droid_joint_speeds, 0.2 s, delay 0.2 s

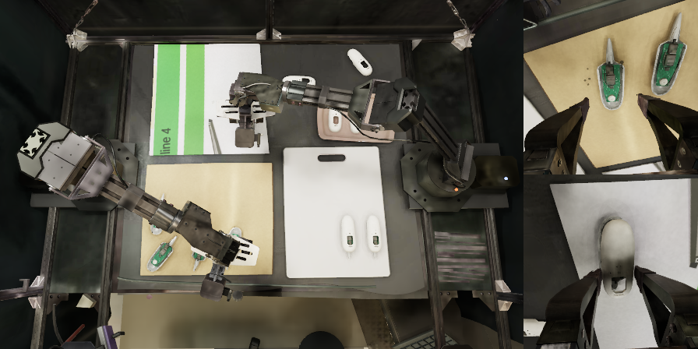R joints -17 45 -32 1 76 -107, 154 59 38, -1 1 -100, -1 100 1, 36. L joints -29 19 7 1 65 73, -196 96 66, 0 0 -100, 22 98 0, 55. Camera -218 16 986, 22 0 -98, 0 -100 0

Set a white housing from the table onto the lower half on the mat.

[0.00, -0.01, 0.02, 0.00, 0.00, 0.00, 0.53, 0.00, 0.00, 0.00, 0.00, 0.00, 0.00, 0.15]
